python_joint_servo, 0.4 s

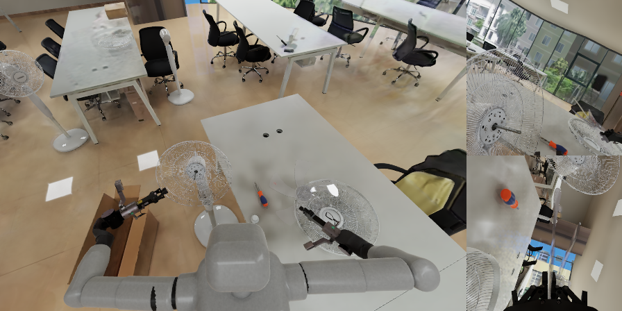R joints 28 100 -87 -103 -40 -3 -55, 347 -361 172, 81 57 -16, -3 30 95, 2. L joints -40 79 61 -73 -98 5 -69, 465 335 282, 49 -87 0, -76 -43 48, 22. Camera -107 5 1189, 65 -3 -76, -9 -100 -3
right.servo_j([0.496, 1.752, -1.524, -1.799, -0.693, -0.046, -0.968])
right.gripper.move(0.002)
left.servo_j([-0.697, 1.386, 1.057, -1.272, -1.716, 0.096, -1.209])
left.gripper.move(0.022)

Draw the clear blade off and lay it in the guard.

right.servo_j([0.276, 1.814, -1.470, -1.589, -0.576, -0.271, -1.088])
right.gripper.move(0.000)
left.gripper.move(0.024)
